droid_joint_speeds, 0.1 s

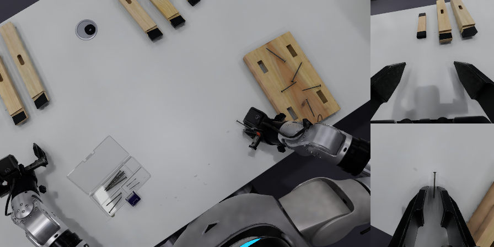R joints 38 -60 -5 -43 55 51 -5, 155 -208 12, 46 20 -87, 39 -92 0, 15. L joints -25 27 7 28 -5 30 -20, 415 278 32, 84 -1 -53, -8 -99 -10, 85. Camera 142 -9 773, 14 -10 -98, -58 -81 0

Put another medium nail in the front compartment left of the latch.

[0.00, -0.02, -0.03, -0.04, 0.04, 0.03, -0.03, 0.90, 0.00, 0.00, 0.00, 0.00, 0.00, 0.00, 0.00, 0.00]
